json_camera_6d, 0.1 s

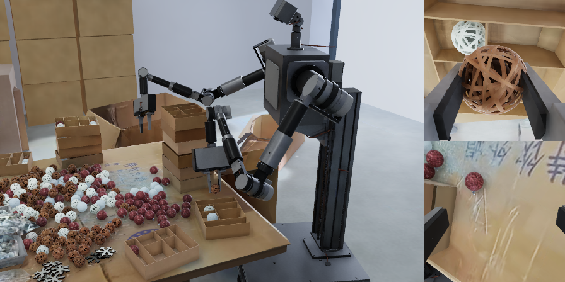R -331 -59 2193, 6 99 -16, -62 16 77, 70. L 12 184 1703, 7 100 6, 96 -9 26, 31. Camera 881, 0 -94 -34
{"right": {"position": [-0.331, -0.059, 2.193], "rotation": [-0.786, -0.049, -0.617, -0.616, 0.160, 0.771], "gripper": 0.070}, "left": {"position": [0.012, 0.184, 1.703], "rotation": [-0.265, -0.042, 0.963, 0.961, -0.088, 0.261], "gripper": 0.031}}

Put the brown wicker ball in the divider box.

{"right": {"position": [-0.331, -0.060, 2.193], "rotation": [-0.786, -0.049, -0.616, -0.615, 0.161, 0.772], "gripper": 0.070}, "left": {"position": [0.046, 0.204, 1.702], "rotation": [-0.264, -0.019, 0.964, 0.961, -0.093, 0.261], "gripper": 0.026}}
